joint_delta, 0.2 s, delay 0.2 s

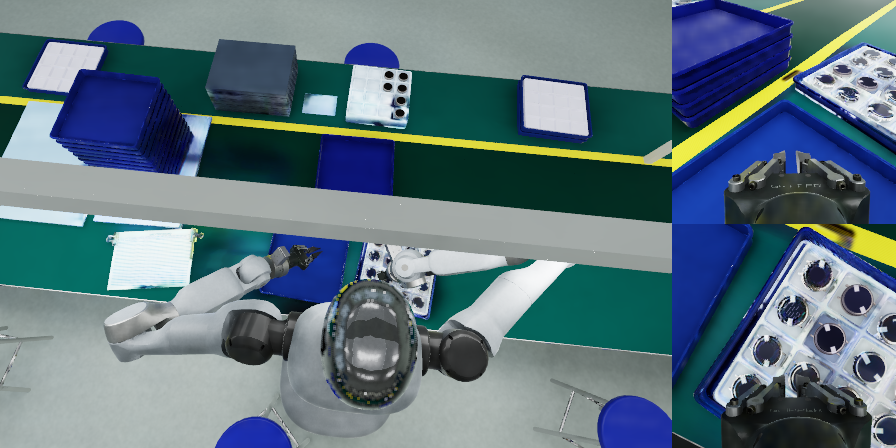R joints -151 -51 75 132 138 -10 53, 249 -112 62, 10 10 -99, 41 -91 -5, 13. L joints 96 -20 -9 -123 -41 14 5, 320 129 61, 48 -61 -63, -77 -63 3, 14. Camera -23 53 1329, 34 2 -94, 10 -99 1

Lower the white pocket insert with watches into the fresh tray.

R601692325547156332307499 L224381637569637645729499
